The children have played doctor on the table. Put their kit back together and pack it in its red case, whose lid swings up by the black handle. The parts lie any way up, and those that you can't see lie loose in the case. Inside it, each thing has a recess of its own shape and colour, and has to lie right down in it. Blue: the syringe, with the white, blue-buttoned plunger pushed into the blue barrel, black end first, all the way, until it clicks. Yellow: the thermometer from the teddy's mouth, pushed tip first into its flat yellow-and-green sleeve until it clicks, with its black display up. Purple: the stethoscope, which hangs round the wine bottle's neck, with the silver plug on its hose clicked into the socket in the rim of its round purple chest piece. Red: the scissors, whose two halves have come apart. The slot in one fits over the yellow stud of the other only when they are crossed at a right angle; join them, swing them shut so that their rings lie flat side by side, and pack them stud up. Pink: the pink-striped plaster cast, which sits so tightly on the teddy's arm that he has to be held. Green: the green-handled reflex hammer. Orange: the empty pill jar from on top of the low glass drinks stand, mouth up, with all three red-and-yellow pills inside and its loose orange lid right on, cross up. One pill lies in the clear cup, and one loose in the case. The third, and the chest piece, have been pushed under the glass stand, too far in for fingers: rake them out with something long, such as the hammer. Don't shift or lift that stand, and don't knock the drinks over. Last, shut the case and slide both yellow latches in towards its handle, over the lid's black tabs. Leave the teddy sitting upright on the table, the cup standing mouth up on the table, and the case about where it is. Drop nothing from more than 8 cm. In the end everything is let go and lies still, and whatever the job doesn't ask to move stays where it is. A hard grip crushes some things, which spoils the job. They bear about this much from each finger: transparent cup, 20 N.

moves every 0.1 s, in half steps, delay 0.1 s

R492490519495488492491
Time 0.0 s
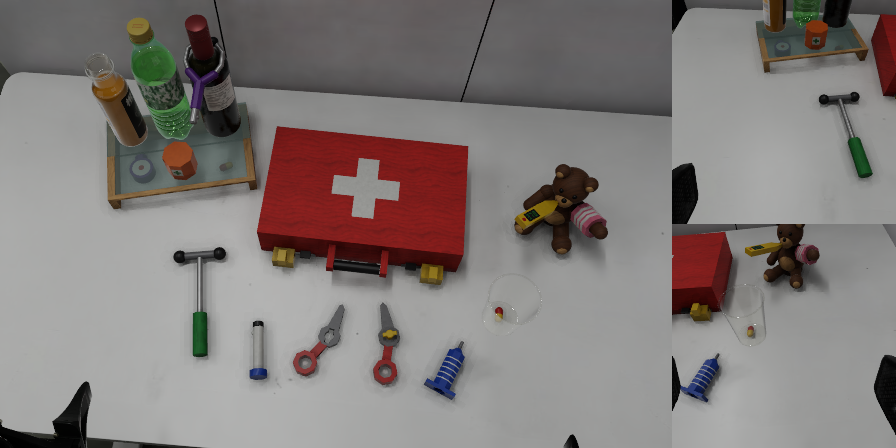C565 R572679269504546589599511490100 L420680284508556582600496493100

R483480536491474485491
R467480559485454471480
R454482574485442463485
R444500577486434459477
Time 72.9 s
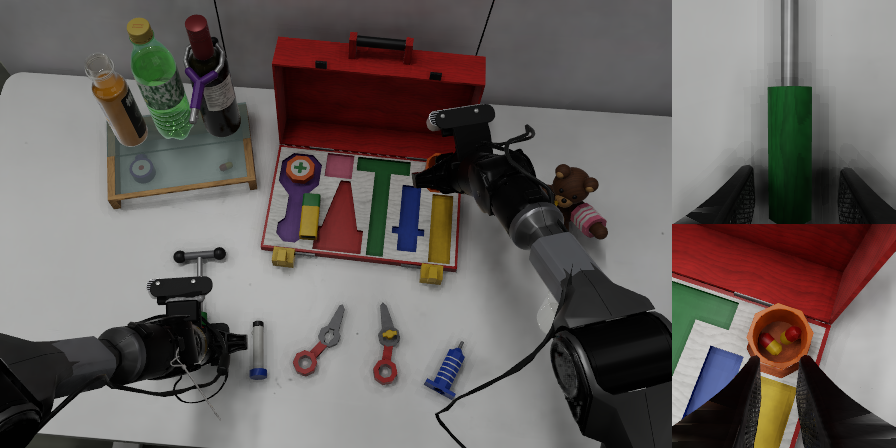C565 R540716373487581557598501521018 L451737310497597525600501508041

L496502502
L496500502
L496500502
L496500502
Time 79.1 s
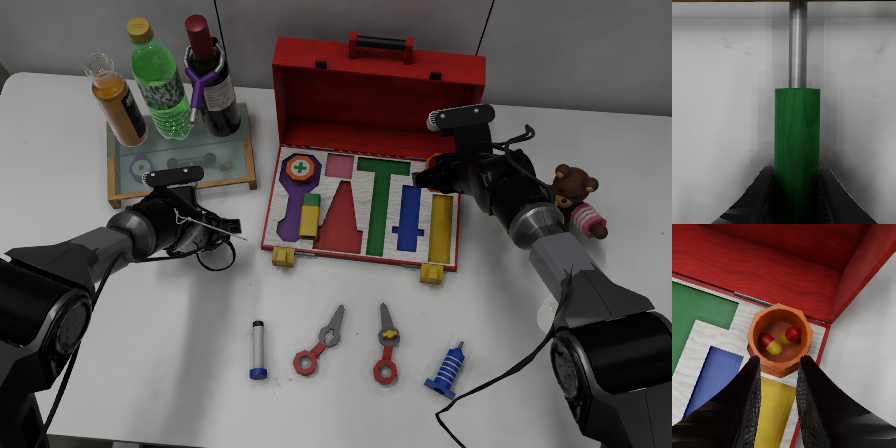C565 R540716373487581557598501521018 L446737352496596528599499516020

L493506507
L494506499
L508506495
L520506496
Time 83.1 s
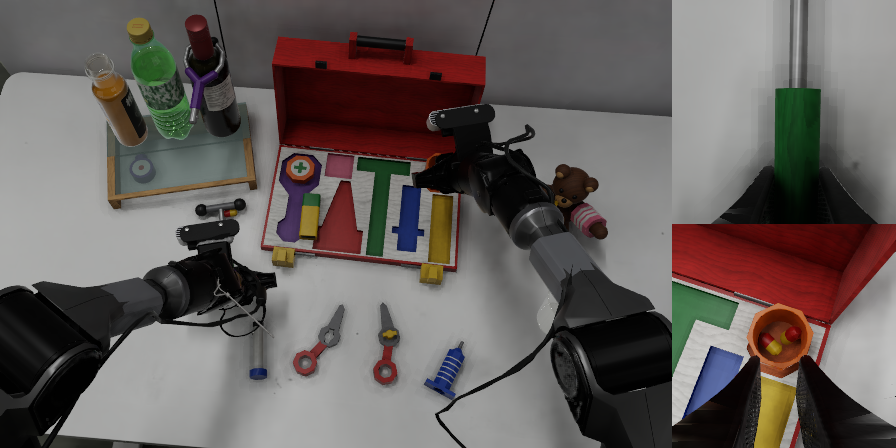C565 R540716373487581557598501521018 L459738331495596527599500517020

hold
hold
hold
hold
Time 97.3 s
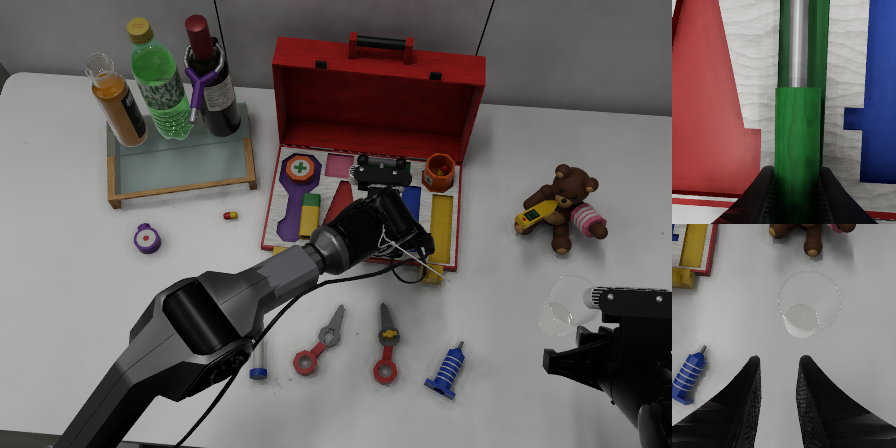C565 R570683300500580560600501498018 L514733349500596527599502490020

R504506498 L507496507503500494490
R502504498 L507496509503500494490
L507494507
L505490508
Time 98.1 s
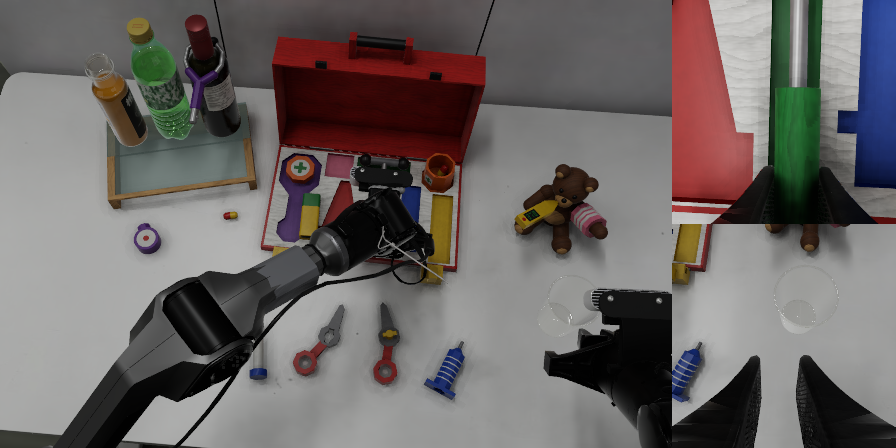C565 R571684299501580559600500497018 L514733349502596528599501490020

hold
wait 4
L496500502498502500490
L490500505496502498490
L490500505
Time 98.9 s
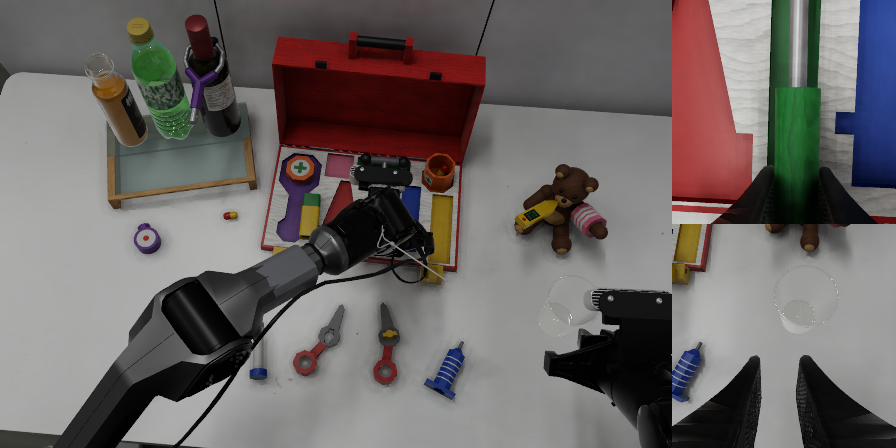C565 R571684299501580559600500497018 L514733349503596527600500490020

L494500503
L496502498
L500504496
L500504496
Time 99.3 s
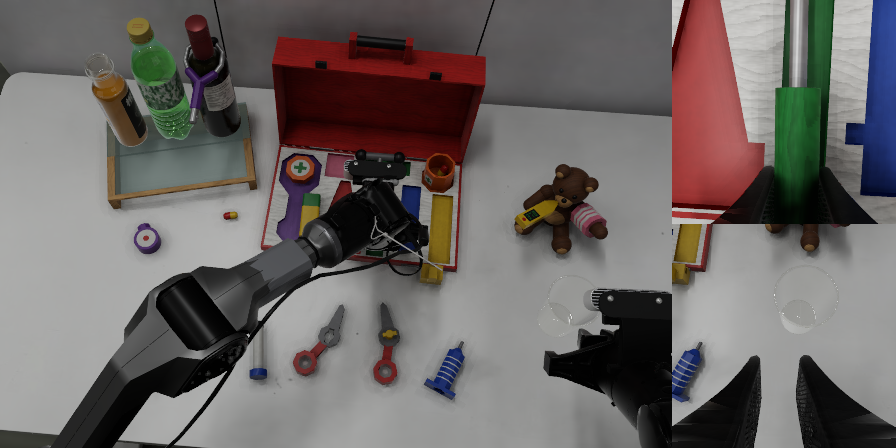C565 R571684299501580559600500497018 L513732351504596527600498491020

L500504496
L500504496
L500504496
L500504496
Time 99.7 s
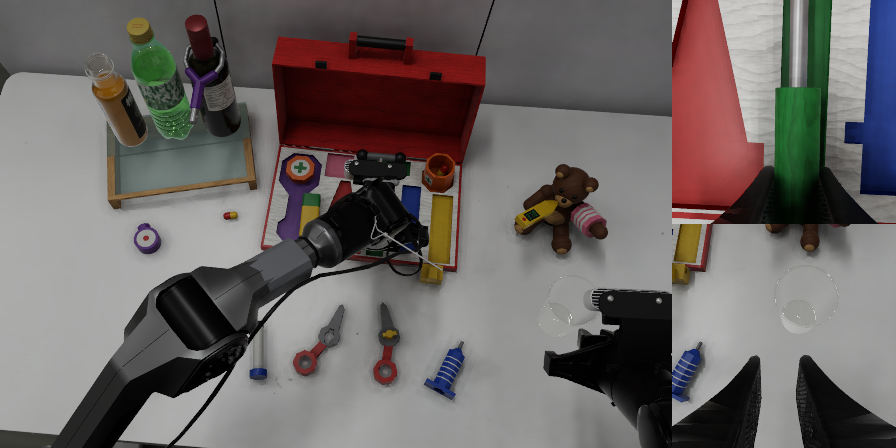C565 R571684299501580559600500497018 L513732351504596526600499490020

L500504496
L500504496
L500504498
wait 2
L502504496500502502490
L501504494502504502490
L502504496
hold
L500496504
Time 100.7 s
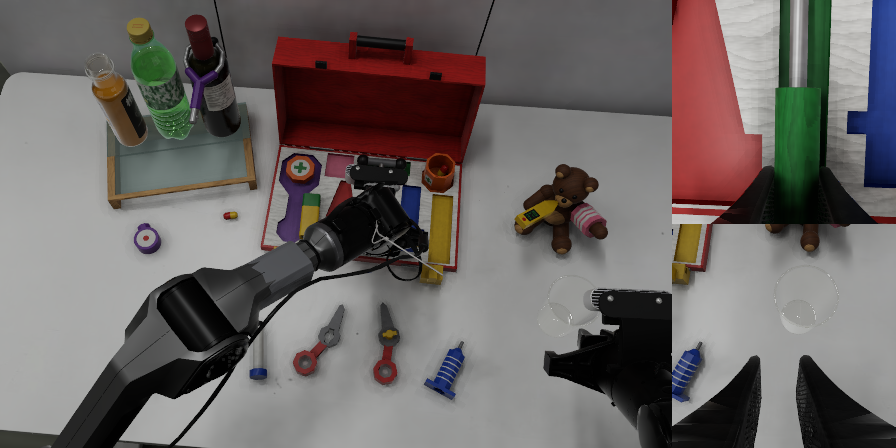C565 R571684299501580559600500497018 L513733349503597525599500489020

L501494506
L500494504
L500494504
L500496504
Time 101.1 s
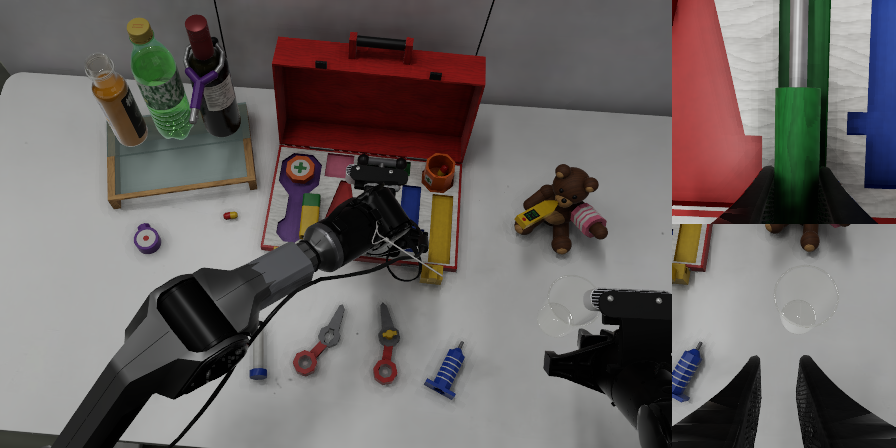C565 R571684299501580559600500497018 L513733350503596526599500488020

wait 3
L502502498
L504504498
L504504498
L502504498
hold
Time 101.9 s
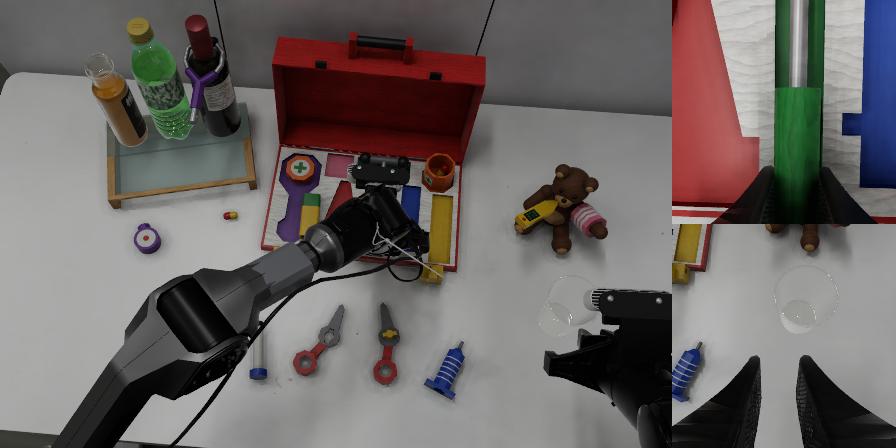C565 R571684299501580559600500497018 L514733350504596527599500488020

hold
L500508500
L500512500
L500512500
L498512500
L498512498
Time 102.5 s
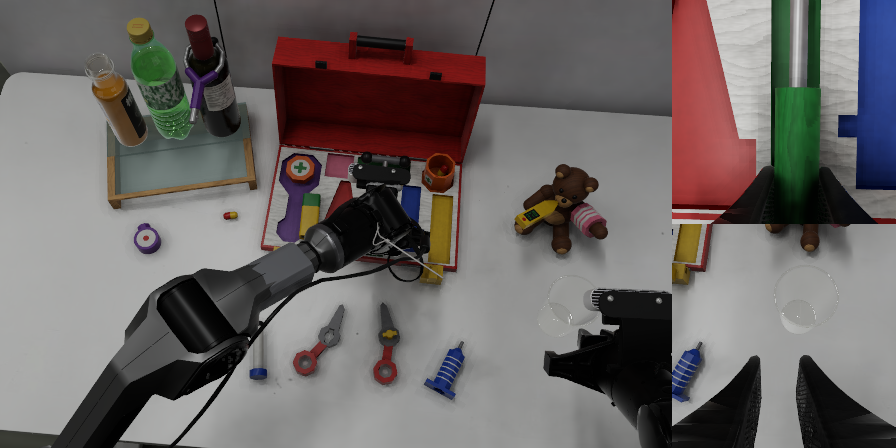C565 R571684299501580559600500497018 L514733350504596528599499487020

L498512498
L498510498498498500515
L498510498498498500515
L498510498498498500512
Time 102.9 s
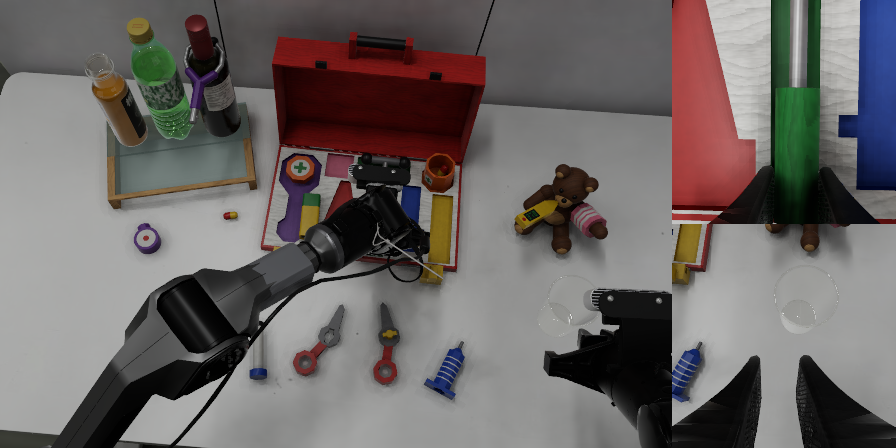C565 R571684299501580559600500497018 L514733350505596528599499487027

L496508498
L496508498
L498504498
hold
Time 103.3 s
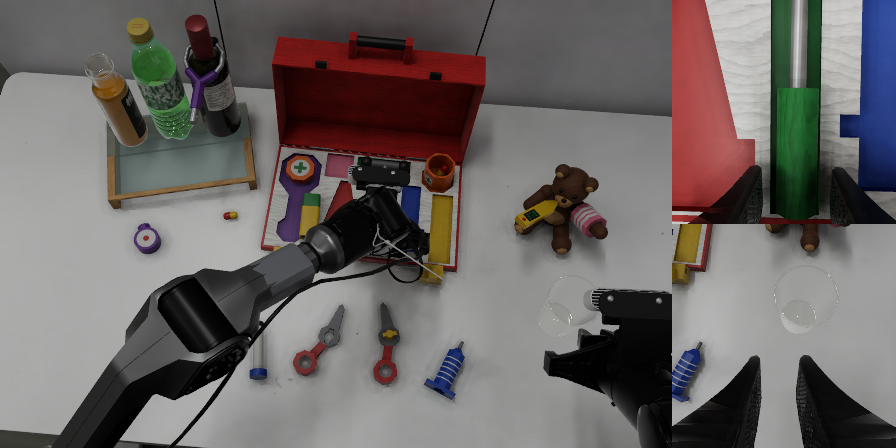C565 R571684299501580559600500497018 L514734350504596527599499488033

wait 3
L498492500
L500486498
L500478498
L498470500
L500452500
L500436500
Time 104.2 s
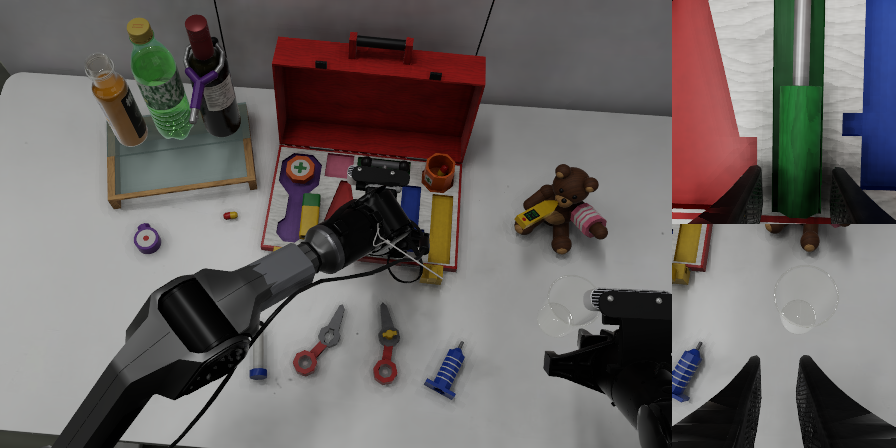C565 R571684299501580559600500497018 L514733350504596527599500488033

L483438516498514500500
L464446529496528500500
L431458538494548501500
L399464543492558503500
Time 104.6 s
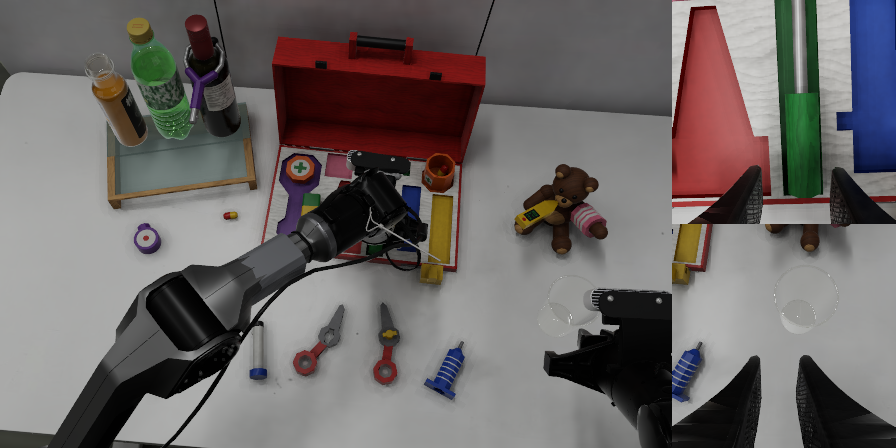C565 R571684299501580559600500497018 L511726351506597524598499479033

L382478530492564503500
L383486518494566499500
L386496502496564496500
L387500492497564494500
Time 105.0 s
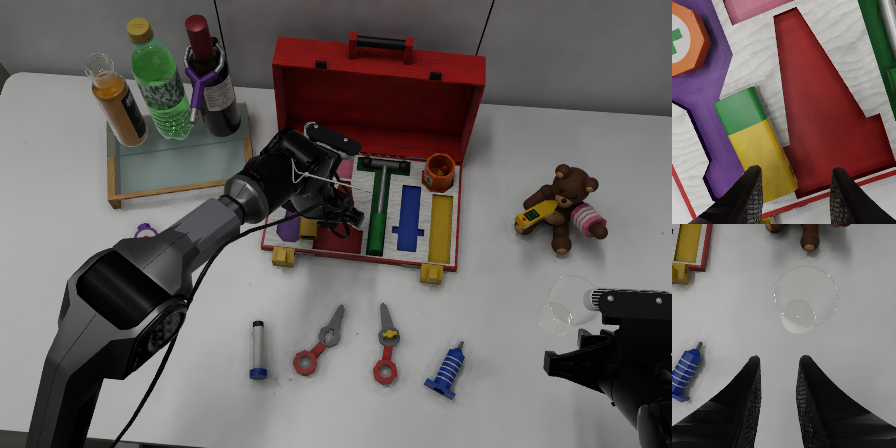C565 R571684299501580559600500497018 L491724356511598513586497449033

L390504485499562492500
L390508485503562492500
L390510500511564487500
L389510512517566484500
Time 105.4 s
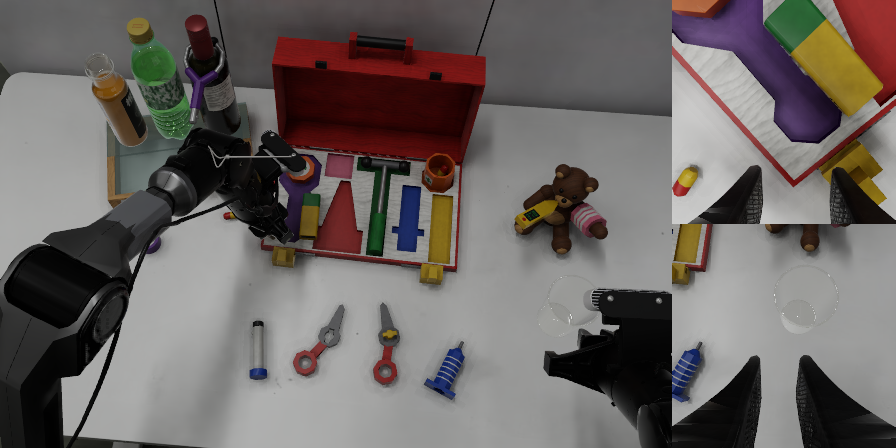C565 R571684299501580559600500497018 L472726353519598505564491424033

L409504534523560484500
L430496550527550486500
L456492548523536490500
L473494540517526492500
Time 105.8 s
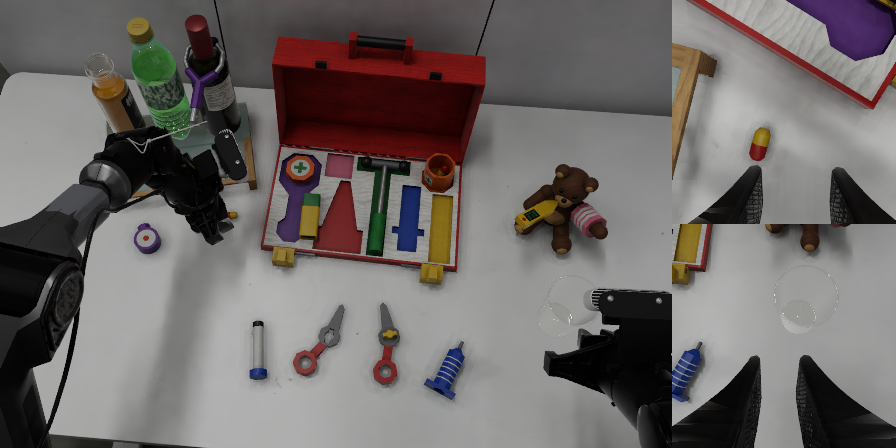C565 R571684299501580559600500497018 L457727357529595506537495407033

L490494527512514495500
L498494518508508497500
L501494510
L501494510
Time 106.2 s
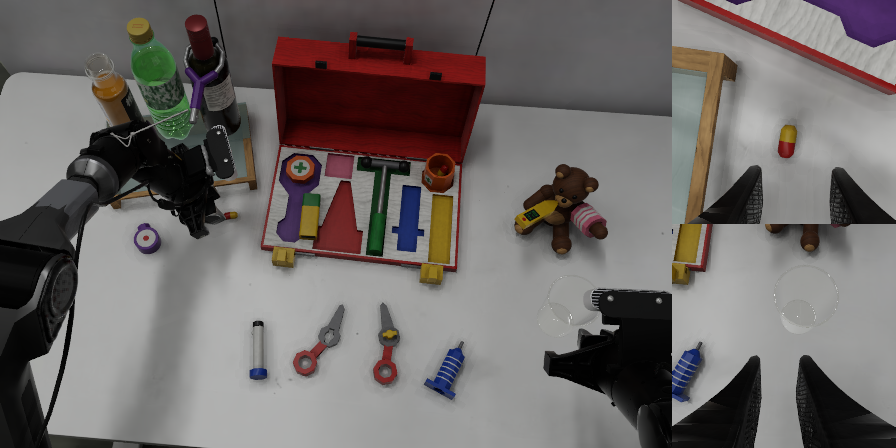C565 R571684299501580559600500497018 L455727360532594508529499404033

L501494510
L501494510
L501496506
L500498504
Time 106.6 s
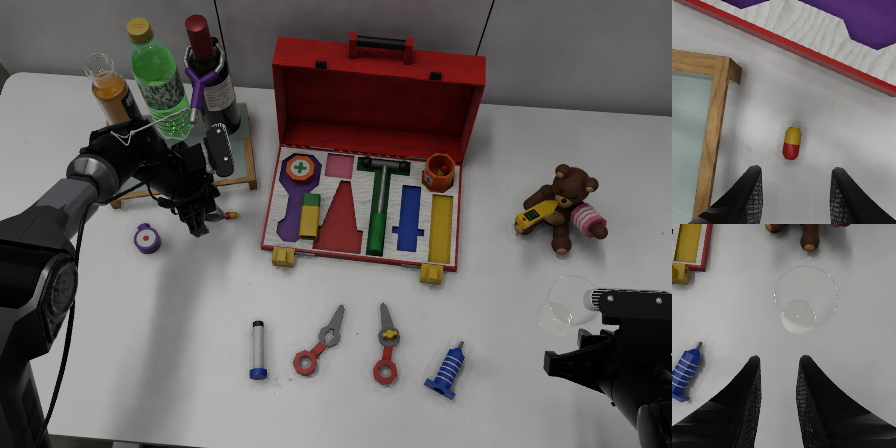C565 R571684299501580559600500497018 L455727361532594509529499404033

hold
hold
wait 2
L506516503500512500500
L512532505500522500500
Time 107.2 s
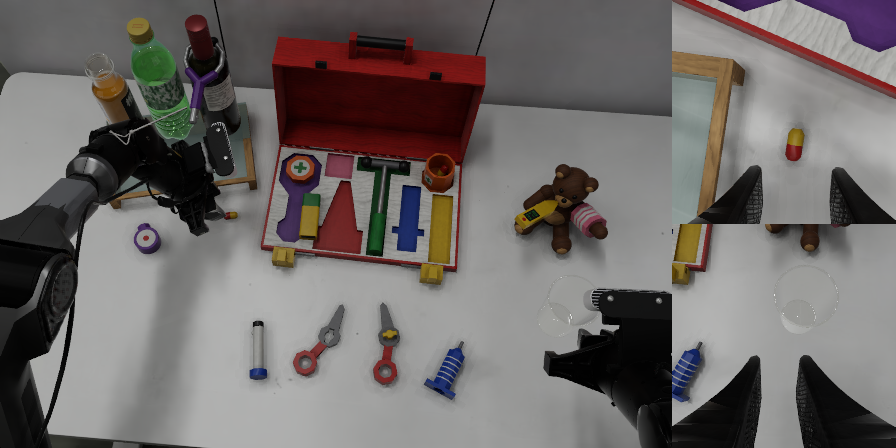C565 R571684299501580559600500497018 L455727361533594510528500404033

L512532503500524500500
L512532499498518500500
L512526499498512500500
L512522499500508500500
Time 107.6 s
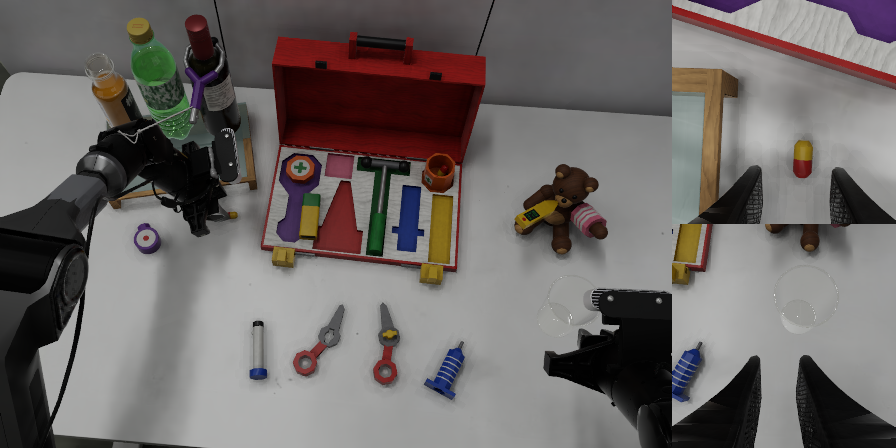C565 R571684299501580559600500497018 L456732363534594507518501402033

L512520497
L512518497
L514518495
L511514493
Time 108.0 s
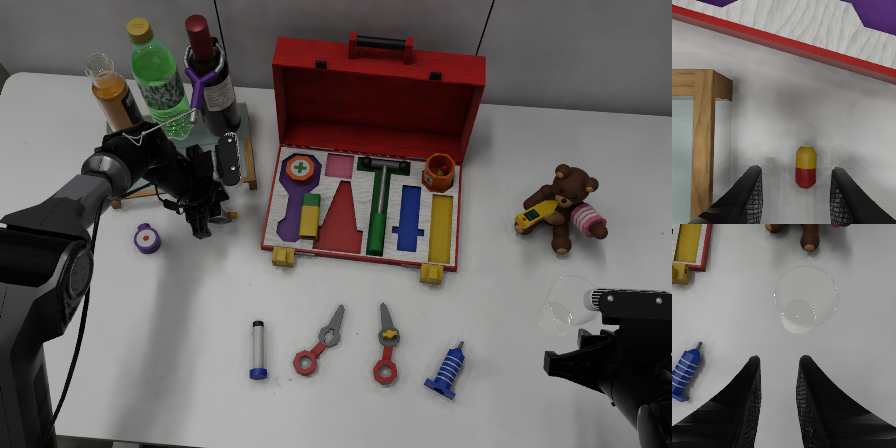C565 R571684299501580559600500497018 L457735363534594507517501401033

L511512493
L511514493
L511512491
L511508491
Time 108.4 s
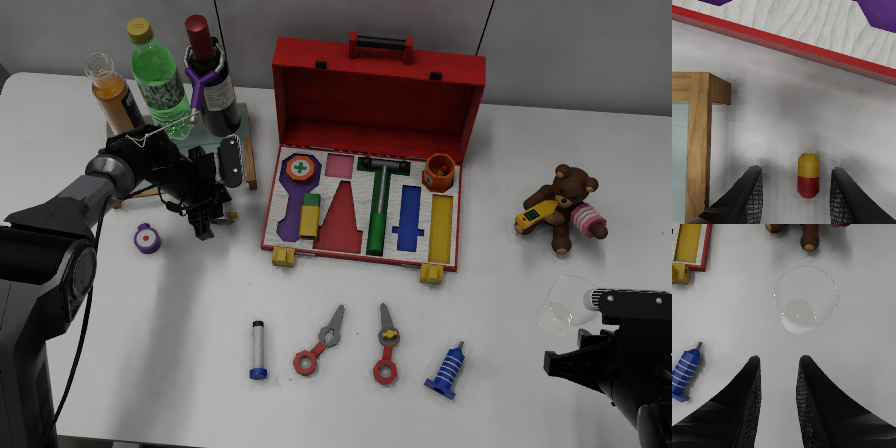C565 R571684299501580559600500497018 L457737364534594507517501401033

L509504491
L507504491
L507504491
L507504491
L507504491496502500466
L505504494496502500466
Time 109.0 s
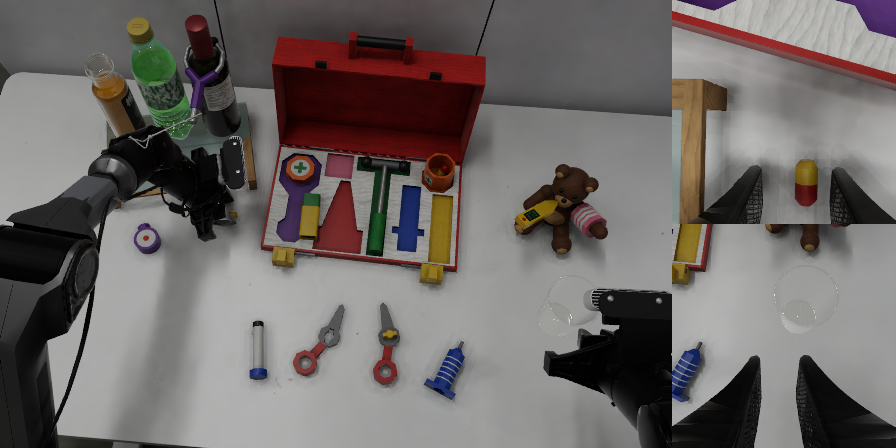C565 R571684299501580559600500497018 L458737364534594507516501401026

L501502494498500500481
L500500498498500500490
L500502498498500500490
L500500496498500500490
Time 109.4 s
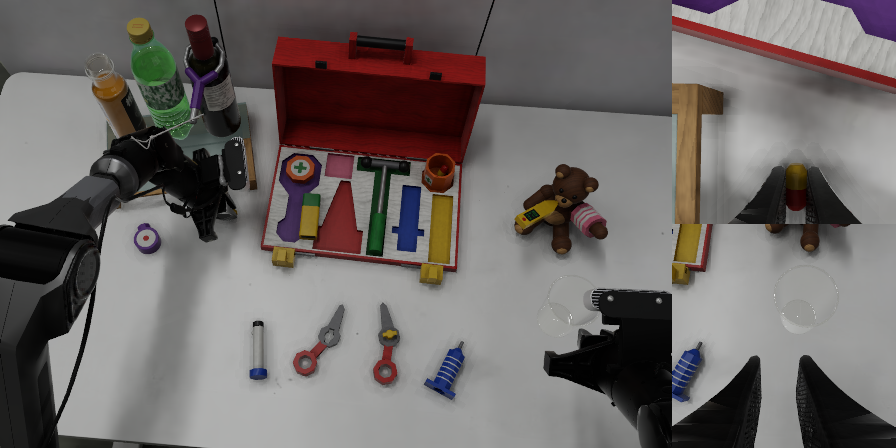C565 R571684299501580559600500497018 L458738363534594506516501401010

L500500498
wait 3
L500484498
L500466498
L517452490500490504490
L535440487507478507490
L572436492515462507490
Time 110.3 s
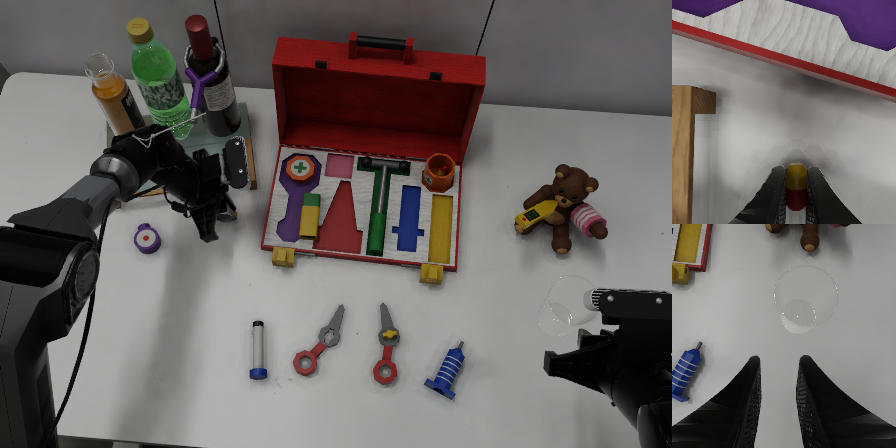C565 R571684299501580559600500497018 L460735361532594505519499402010

L594442496520452502490
L608442517526452494490
L611438532527458486490
L610438547526466480490
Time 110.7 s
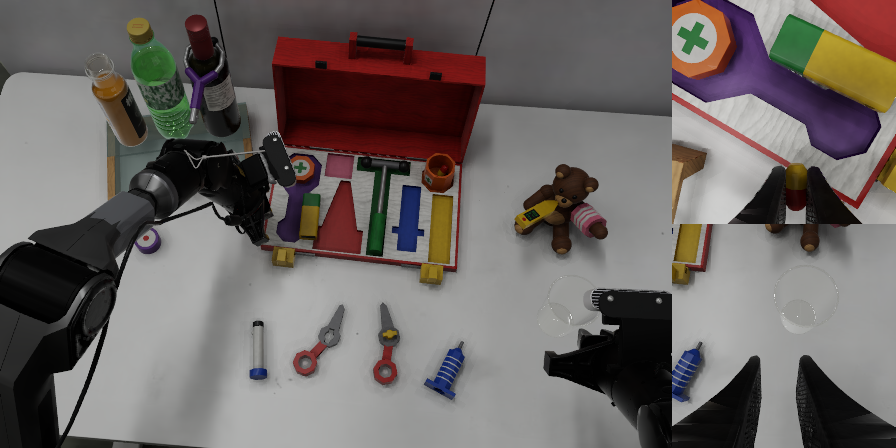C565 R571684299501580559600500497018 L475727359527595518540506408010

L611432557528470475490
L614438560526474474490
L613446558524476474490
L617450556522480472490
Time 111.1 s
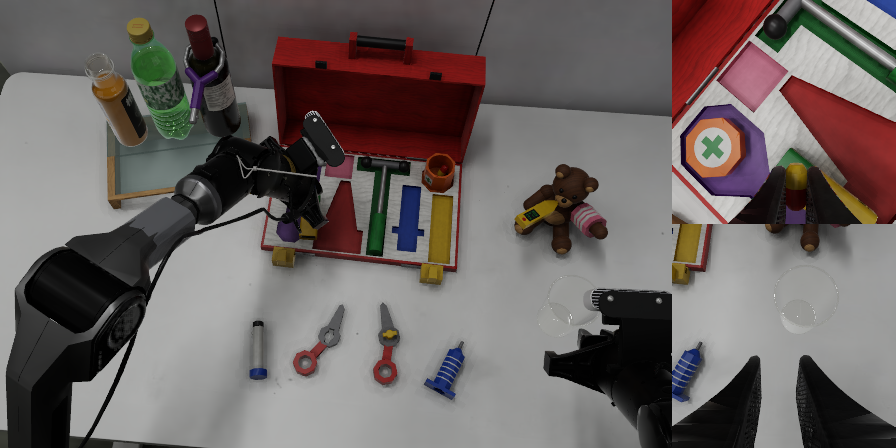C565 R571684299501580559600500497018 L494720366533589533555511417010

L619452554519482470490
L621456552519484468490
L623458548519486466490
L624464543519488466490
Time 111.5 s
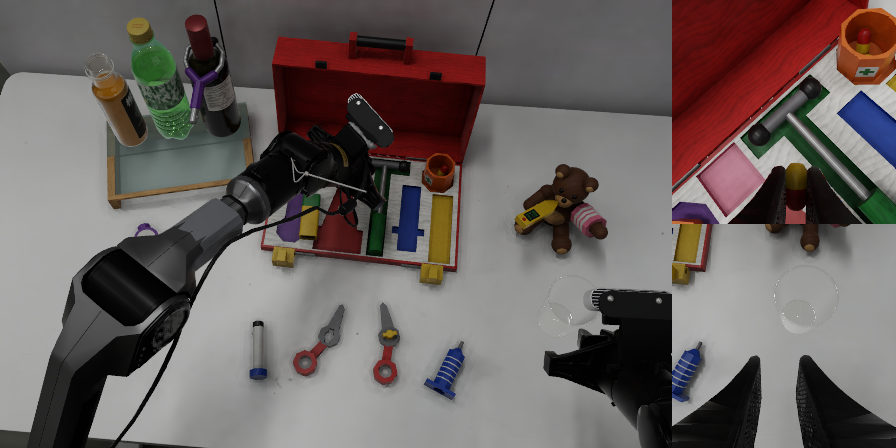C565 R571684299501580559600500497018 L513716373540581543564509424010

L626468539517488464490
L619478532515490465490
L611486525515490465490
L572498518512494475490
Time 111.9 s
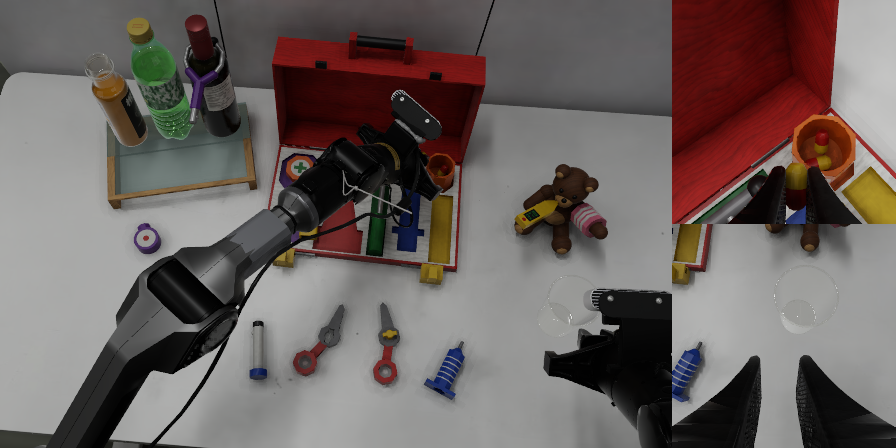C565 R571684299501580559600500497018 L533717377549571550570502428010

L539506515509496485490
L515500515509498491490
L506490518509498491490
L505478516509500491490
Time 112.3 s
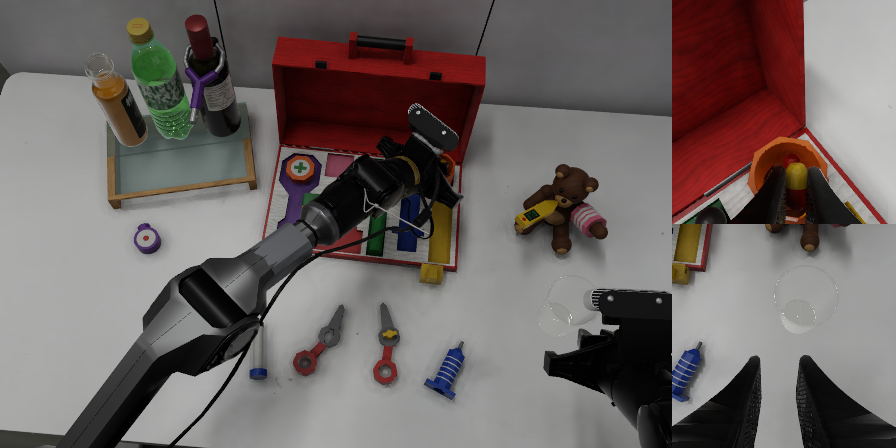C565 R571684299501580559600500497018 L539722377552568552572499430010

L505476512509500493490
L501478512508500495490
L501480512508500495490
L501478512508500495490
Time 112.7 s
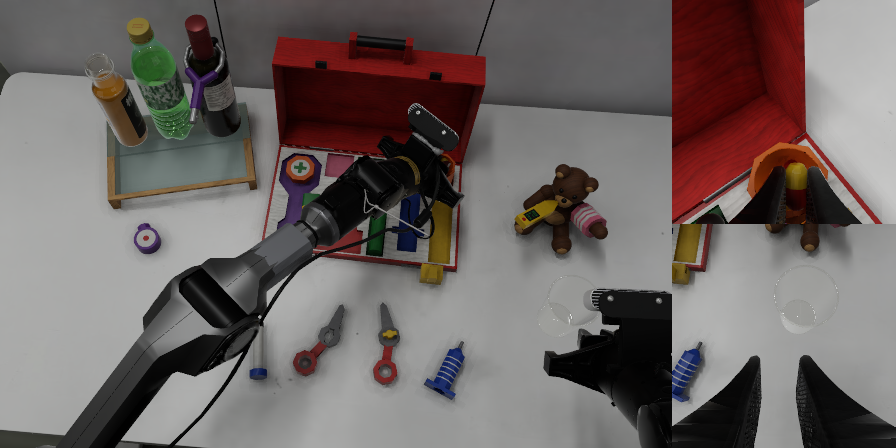C565 R571684299501580559600500497018 L540722378552567553572499430010

L501478512508500495490
L501482510506500495490
L499484508
L499488506
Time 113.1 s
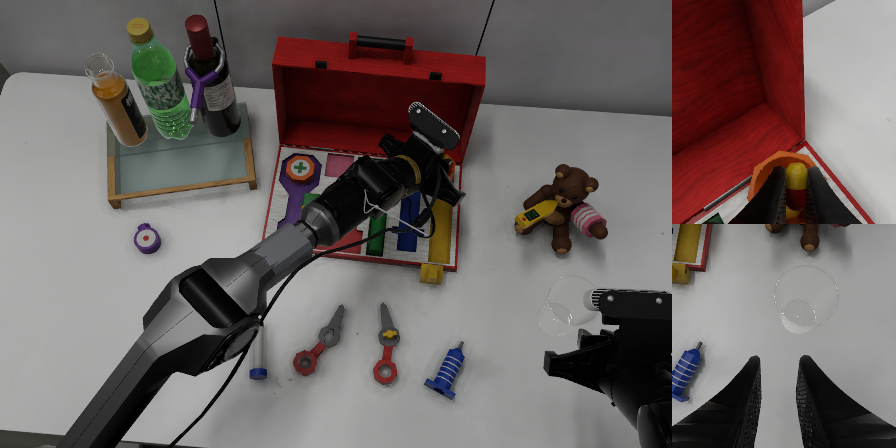C565 R571684299501580559600500497018 L540721378554565554571499430010

L496490504
L498492502
L498494502
hold
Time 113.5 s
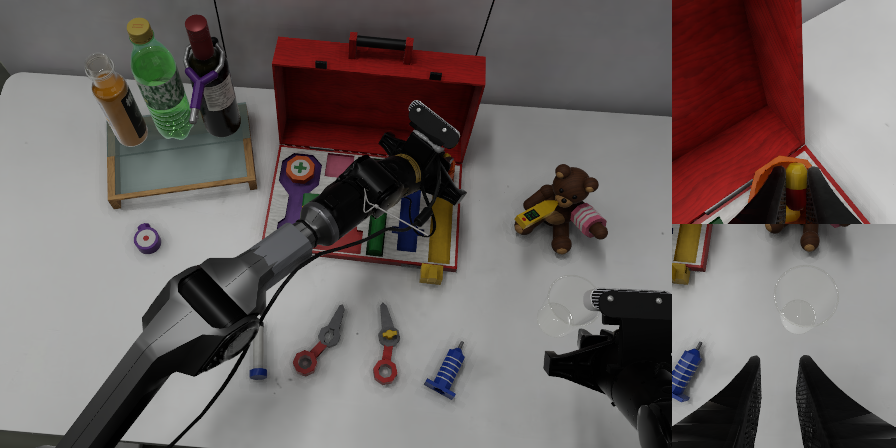C565 R571684299501580559600500497018 L541720379554564554571499430010

hold
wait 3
L500508502
L500514504
L501520506
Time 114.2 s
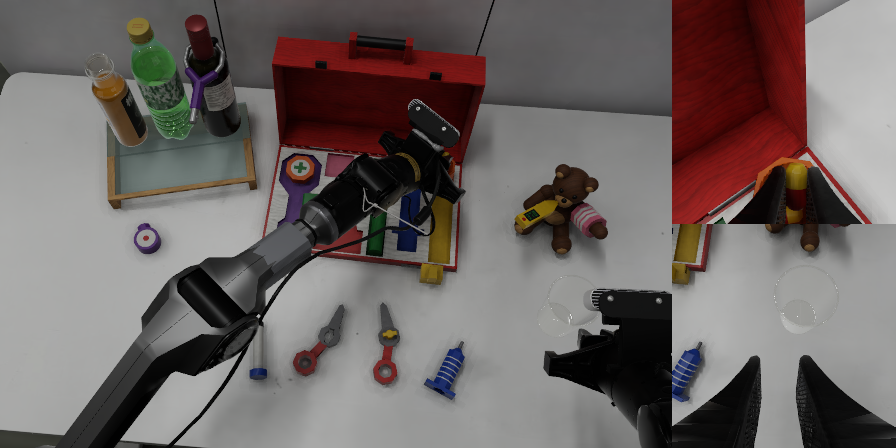C565 R571684299501580559600500497018 L540720379554564555571500430010

L499526508
L501522506
L502514504
L504504502500500498514
